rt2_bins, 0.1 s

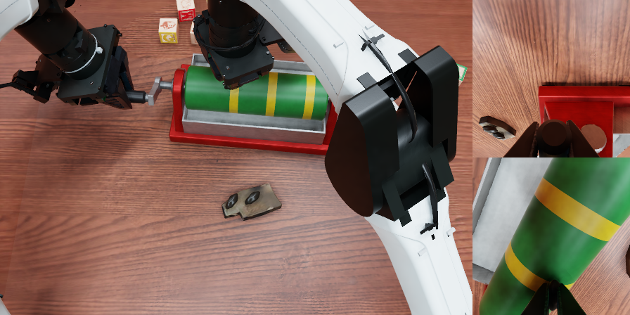R 386 6 127, -2 2 -100, -91 -42 1, 6. L 378 157 103, -2 -37 -93, 99 -10 2, 18. Camera -2 2 715, 42 0 -91, 0 -100 0

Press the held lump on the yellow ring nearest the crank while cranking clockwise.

0 127 128 128 128 128 128 254 126 128 116 128 128 128 221
